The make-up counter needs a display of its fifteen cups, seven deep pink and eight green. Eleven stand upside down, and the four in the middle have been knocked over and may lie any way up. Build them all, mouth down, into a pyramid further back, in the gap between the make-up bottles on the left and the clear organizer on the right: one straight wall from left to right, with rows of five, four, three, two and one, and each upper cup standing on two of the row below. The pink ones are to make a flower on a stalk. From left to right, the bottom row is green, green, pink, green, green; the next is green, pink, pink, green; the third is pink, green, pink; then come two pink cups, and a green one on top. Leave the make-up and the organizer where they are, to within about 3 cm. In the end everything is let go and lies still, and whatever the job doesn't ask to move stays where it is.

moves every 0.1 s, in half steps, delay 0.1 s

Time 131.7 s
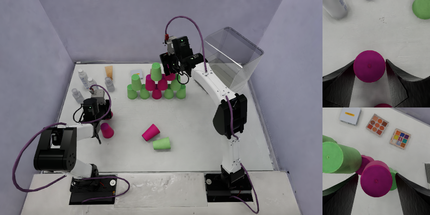C558 R510677422464564568588499547062 L425720385501551586600499499049

R533422416 L548418549506518501490
R537402392 L567392569511524501490
R532414380504498502500 L578386565513526501490
R526436382 L573396552510524502490
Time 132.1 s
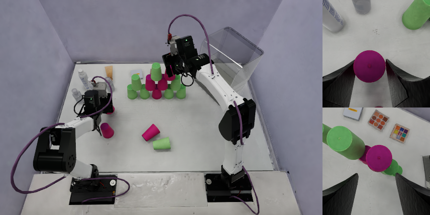C558 R514669412463563568587499548062 L430710392506550586600499494049

R524470392 L563416536505520503490
R519494425495502497500 L545444521501514503490
R524508430495504497500 L544438518503512504490
R528510425 L549434518503512504490
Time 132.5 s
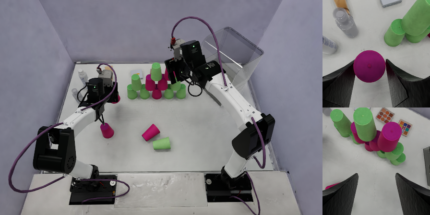C558 R515661397460561569586498552062 L439698399513547587599499486049

R532510409498504499500 L556422522505512504490
R522490429 L545430521507510503490
R522486433505502504500 L541432517505508504490
R525496437505504504500 L538440513502506505490
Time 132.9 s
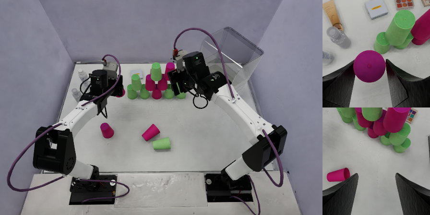C558 R518663384460563567585498553062 L447688401519546587598499479049

R529520423 L549428514502506505490
R524516438501504503500 L542438515503506504490
R524512443505504504500 L543440511501506503490
R527516446506504505500 L542444509498506504490
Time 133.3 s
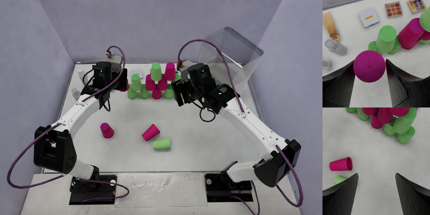C558 R522665373458562566584498554062 L454678403523545587597500475049

R531532433505504504500 L555436510498508504490
R524522449 L547446509499506502490
R523520456505504504500 L551460515496508503490
R523526460505506504500 L550478521494508504490
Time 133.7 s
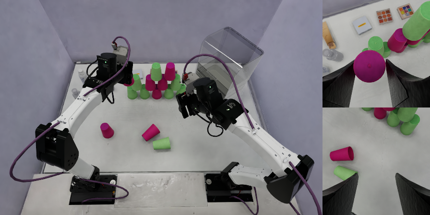C558 R526669362456560567583498556062 L462668404527545585595500469049

R526544453501504503500 L556484526492510503490
R524538458 L552488522493510501490
R520524472503506504500 L541494521496508500490
R515520483503506504500 L531500523
